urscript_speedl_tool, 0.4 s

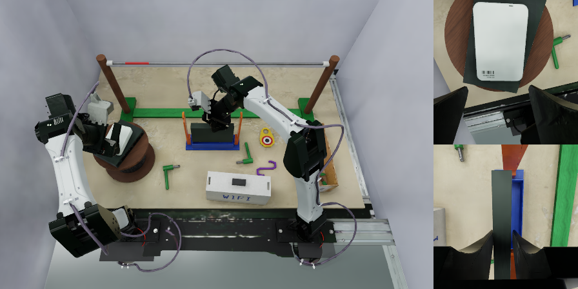R -8 810 515, -59 81 -1, 0 1 100, 25. L -353 752 397, 14 87 47, 96 -1 -27, 87. Camera 957, 1 88 48, 100 -1 0

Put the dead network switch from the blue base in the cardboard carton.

speedl(in_tool([-0.002, -0.105, -0.036, 0.09, 0.18, 0.17]), a=5) # right
rq_move(255) # right
speedl(in_tool([0.000, 0.000, 0.000, 0.00, 0.00, 0.00]), a=5) # left
rq_move(1) # left
